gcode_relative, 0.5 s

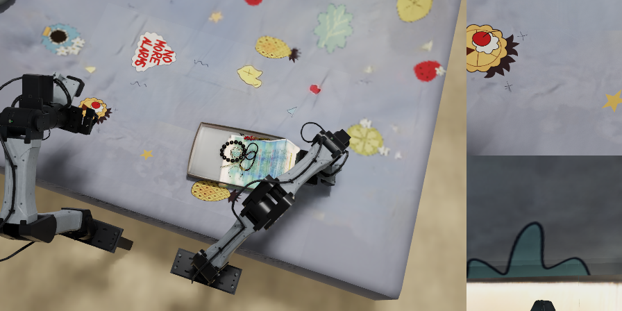R 368 -380 55, -14 23 -96, -98 -16 11, 0. L 278 243 316, 47 0 -88, 1 -100 1, 98. Camera -4 -291 1366, 27 9 -96, 31 -95 0

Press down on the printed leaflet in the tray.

T1 G91 G1 X-1.0 Y-1.3 Z-0.7
T2 G91 G1 X0.0 Y0.0 Z0.0 A0.0 B0.0 C0.0 S98.2
